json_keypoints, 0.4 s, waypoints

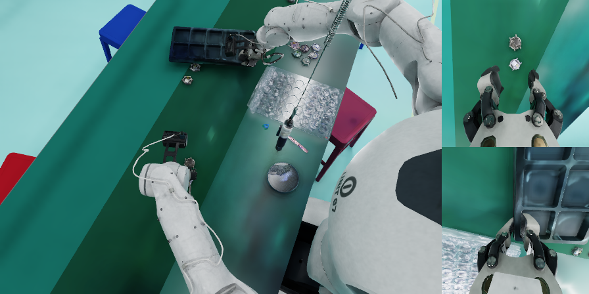R 489 -554 52, 43 0 -90, 36 -92 17, 12. L 485 -26 112, 14 -38 -91, -94 -34 0, 55. Camera 258 186 962, 16 -37 -92, -91 -41 0
{"right": {"points": [437.8, -553.5, 160.2, 483.3, -539.0, 49.0, 494.9, -568.8, 54.6]}, "left": {"points": [467.8, 19.9, 222.0, 449.7, -38.7, 112.3, 519.9, -13.5, 112.7]}}

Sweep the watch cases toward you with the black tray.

{"right": {"points": [443.4, -563.7, 156.6, 492.5, -558.4, 46.8, 498.2, -577.2, 50.3]}, "left": {"points": [467.7, 19.9, 222.0, 449.5, -38.7, 112.3, 520.0, -13.5, 112.7]}}
